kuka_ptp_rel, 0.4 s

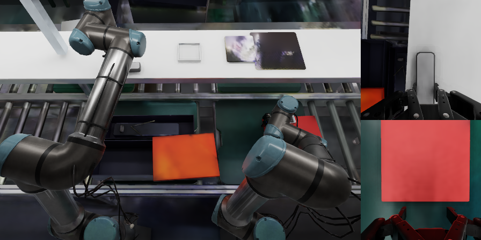R joints 61 -77 124 -137 -90 -122, 469 -413 37, 0 0 -100, -100 -5 0, 86. L joints 76 -70 62 -81 -90 72, 639 274 371, -1 0 -100, 100 6 -1, 38. Camera -6 0 1153, 45 2 -89, 1 -100 -2

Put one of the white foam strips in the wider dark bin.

L: PTP_REL {A1 -0.03, A2 -0.14, A3 -0.06, A4 0.01, A5 -0.02, A6 -0.05}
L: GRIP(0.0)
